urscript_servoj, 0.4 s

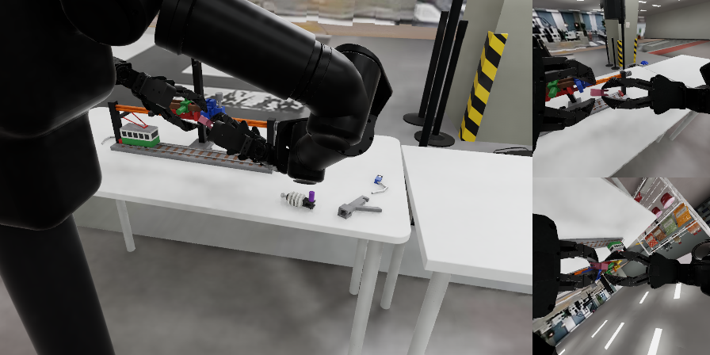R joints -24 -64 68 -87 11 -37 -22, 453 -146 180, 61 79 -1, 47 -34 81, 17. L joints -61 23 -99 -125 -29 68 -33, 455 -110 199, 63 -47 -61, -48 38 -79, 34. Camera -420 -484 559, 84 19 -50, 22 -98 1
servoj([-0.4265, -1.1087, 1.1922, -1.5137, 0.1873, -0.6470, -0.3797]) # right
rq_move(203) # right
servoj([-1.0640, 0.4071, -1.7312, -2.1752, -0.5093, 1.1875, -0.5679]) # left
rq_move(151) # left

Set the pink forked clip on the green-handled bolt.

servoj([-0.4259, -1.1087, 1.1926, -1.5142, 0.1860, -0.6465, -0.3803]) # right
rq_move(255) # right
servoj([-1.0611, 0.4002, -1.7298, -2.1629, -0.5067, 1.1833, -0.5654]) # left
rq_move(255) # left
